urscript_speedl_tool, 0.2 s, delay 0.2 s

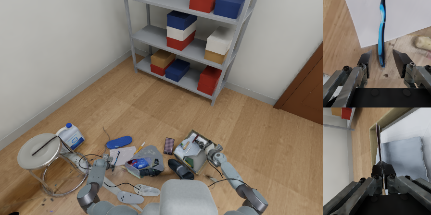R 293 1317 742, -44 46 77, 41 87 -28, 3. L -443 1512 590, 6 94 34, 99 0 -15, 38. Camera 1548, 0 76 65, 100 0 0

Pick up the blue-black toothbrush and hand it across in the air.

speedl(in_tool([-0.005, 0.021, 0.010, 0.00, 0.00, 0.00]), a=5) # right
rq_move(255) # right
speedl(in_tool([-0.005, 0.001, 0.025, 0.00, 0.00, 0.00]), a=5) # left
rq_move(163) # left
